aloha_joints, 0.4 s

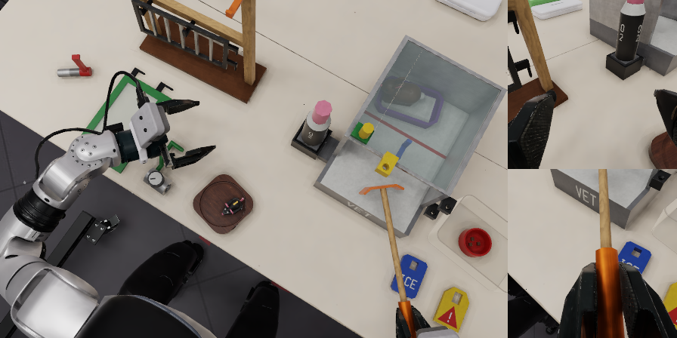R joints 36 -69 -38 -21 54 22 45, 226 -256 110, 66 52 -54, 63 -78 2, 17. L joints 0 48 11 -23 -44 28 -29, 312 168 118, 77 -59 -24, -61 -80 0, 76. Camera 145 -36 849, 20 12 -97, 52 -85 0
[-0.007, 0.846, 0.194, -0.403, -0.768, 0.492, -0.513, 0.93, 0.629, -1.201, -0.670, -0.370, 0.942, 0.383, 0.789, 0.21]

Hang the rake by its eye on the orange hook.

[0.033, 0.890, 0.247, -0.592, -0.758, 0.513, -0.429, 0.43, 0.539, -1.275, -0.571, -0.397, 1.048, 0.448, 0.782, 0.00]
